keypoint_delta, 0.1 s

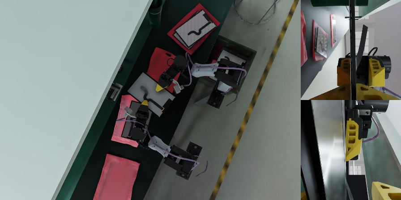R 37 1274 187, -63 0 -78, 0 -100 0, 31. L -28 1287 121, 23 1 97, -1 -100 2, 3. Camera 1486, 0 99 10, 100 0 0

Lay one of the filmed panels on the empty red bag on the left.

R503505503503506497501497499 L501498497500505500499496501
